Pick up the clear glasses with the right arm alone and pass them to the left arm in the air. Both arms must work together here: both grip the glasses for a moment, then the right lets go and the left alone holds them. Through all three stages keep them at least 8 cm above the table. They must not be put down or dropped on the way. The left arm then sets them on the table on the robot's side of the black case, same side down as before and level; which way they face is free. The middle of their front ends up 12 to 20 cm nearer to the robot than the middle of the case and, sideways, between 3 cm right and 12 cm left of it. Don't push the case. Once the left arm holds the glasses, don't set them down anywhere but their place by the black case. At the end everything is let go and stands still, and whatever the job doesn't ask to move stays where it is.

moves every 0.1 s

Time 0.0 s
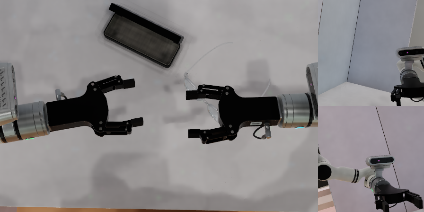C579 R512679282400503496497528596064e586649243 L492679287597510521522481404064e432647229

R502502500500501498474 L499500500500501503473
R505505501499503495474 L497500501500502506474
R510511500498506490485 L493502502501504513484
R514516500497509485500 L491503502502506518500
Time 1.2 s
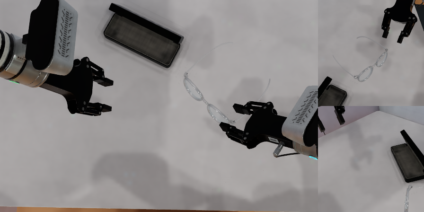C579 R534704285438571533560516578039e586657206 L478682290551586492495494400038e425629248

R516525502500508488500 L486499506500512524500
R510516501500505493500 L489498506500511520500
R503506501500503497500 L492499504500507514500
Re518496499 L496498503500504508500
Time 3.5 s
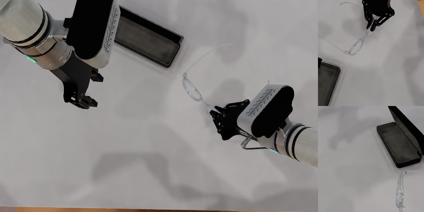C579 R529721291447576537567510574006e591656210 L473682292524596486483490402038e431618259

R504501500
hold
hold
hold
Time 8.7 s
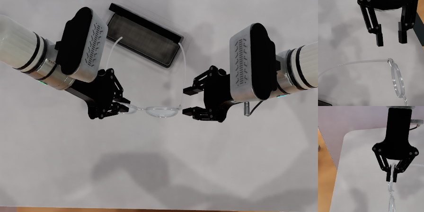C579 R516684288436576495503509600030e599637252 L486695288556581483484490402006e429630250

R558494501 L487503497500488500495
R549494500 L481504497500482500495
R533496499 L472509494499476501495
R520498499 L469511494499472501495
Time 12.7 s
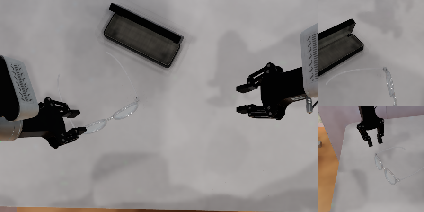C579 R535682288436576495504510599030e610633247 L463704282556582515539491409029e417641217

hold
hold
hold
hold
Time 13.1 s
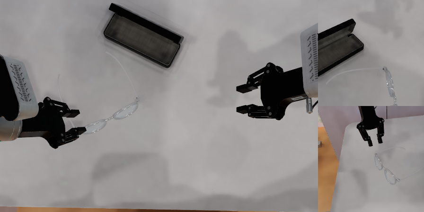C579 R535682288436576495504510599030e610633247 L463704282556582516539491409029e417641217

hold
hold
hold
hold
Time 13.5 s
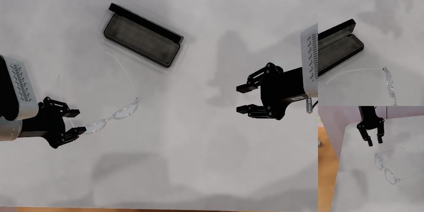C579 R535682288436576495504510599030e610633247 L463704282556581516539491409029e417641217

done
